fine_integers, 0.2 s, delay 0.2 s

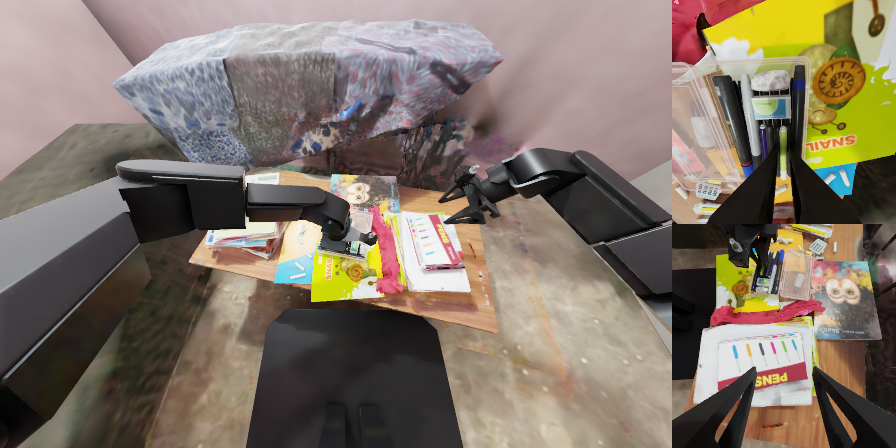R 497 -239 167, 3 58 -81, 100 -6 0, 63. L 454 41 46, 0 -1 -100, -97 25 0, 13. Base. Camera 217 23 572, 51 4 -86, 2 -100 -4
49718,-23857,16750,-19250,-18193,-6184,6296,45379,4133,4617,19250,-24741,84,1304,0,0,0

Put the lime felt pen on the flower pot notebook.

49722,-23847,16752,-19260,-18186,-6199,6272,45404,3972,4589,19222,-24791,71,467,-1,0,-1
